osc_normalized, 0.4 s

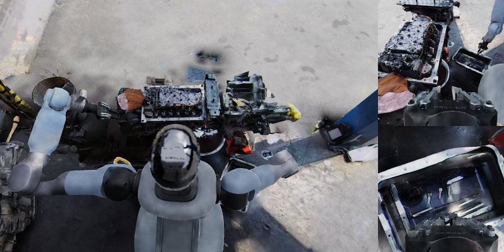R 207 -406 174, 19 -1 -98, 78 -60 16, 10. L 385 351 773, 16 -69 -71, -97 -23 0, 23. Camera -182 -42 1813, 46 2 -89, 7 -100 1

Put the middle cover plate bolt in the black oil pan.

[-0.003, 0.000, -0.433, -0.159, 0.045, -0.078, 1.00, 0.000, 0.000, 0.000, 0.000, 0.000, 0.000, 0.53]
